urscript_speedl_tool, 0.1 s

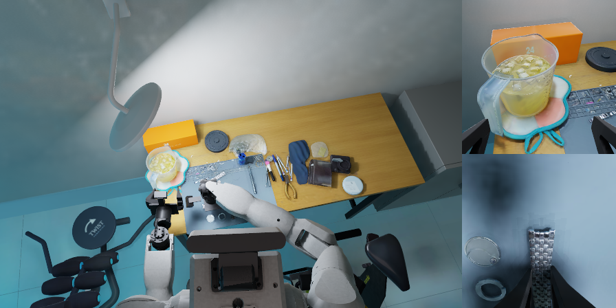R -75 1307 378, -1 100 -2, -17 2 98, 17. L -251 1189 399, -4 32 95, 100 2 3, 89. Camera 1327, 0 90 43, 100 0 0

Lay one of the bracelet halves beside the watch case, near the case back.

speedl(in_tool([-0.003, 0.012, 0.018, 0.00, 0.00, 0.00]), a=5) # right
rq_move(221) # right
speedl(in_tool([0.000, 0.000, 0.000, 0.00, 0.00, 0.00]), a=5) # left
rq_move(2) # left
